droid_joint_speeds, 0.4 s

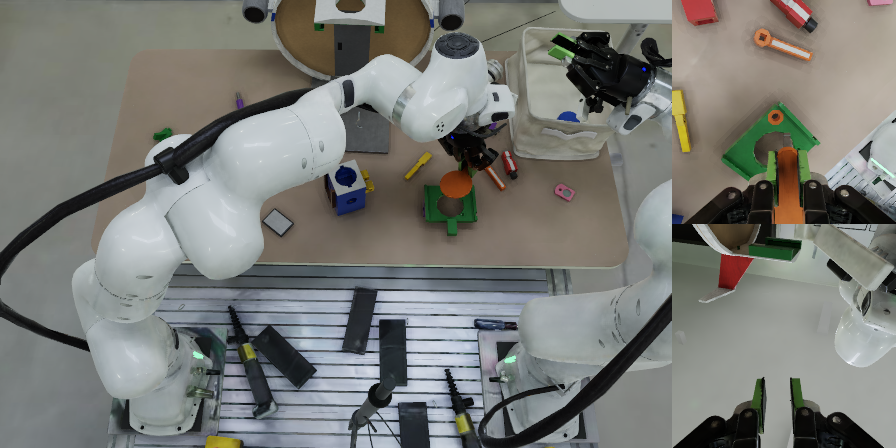R joints -3 -10 -25 -139 93 72 49, 476 -359 371, 27 92 28, -95 30 -8, 22. L joints -61 27 6 -84 -15 119 -10, 359 -233 141, -7 -24 -97, -63 -74 23, 18. Camera -245 18 1165, 42 2 -91, 2 -100 -1

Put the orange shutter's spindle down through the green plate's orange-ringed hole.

[0.00, 0.00, 0.00, 0.00, 0.00, 0.00, 0.00, 0.74, -0.16, 0.40, 0.06, 0.59, 0.37, -0.47, -0.12, 1.00]
